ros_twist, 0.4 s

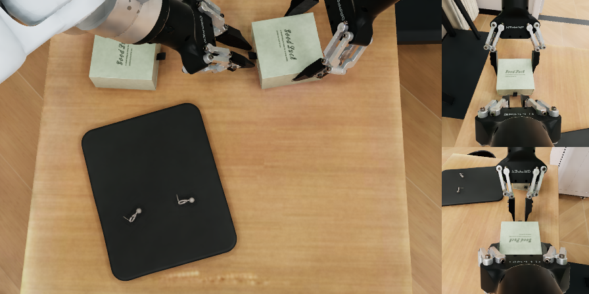R 629 -41 490, -12 56 -82, 98 22 0, 78. L 618 15 491, 13 -58 -81, -98 -21 -1, 23. Camera 303 2 1160, 28 6 -96, 6 -100 -4

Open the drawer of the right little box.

right_twist: {linear: {x: 0.000, y: 0.000, z: 0.000}, angular: {x: 0.00, y: 0.00, z: 0.00}}
right_gripper: {position: 0.071}
left_twist: {linear: {x: -0.004, y: 0.012, z: 0.000}, angular: {x: 0.00, y: -0.01, z: 0.01}}
left_gripper: {position: 0.005}
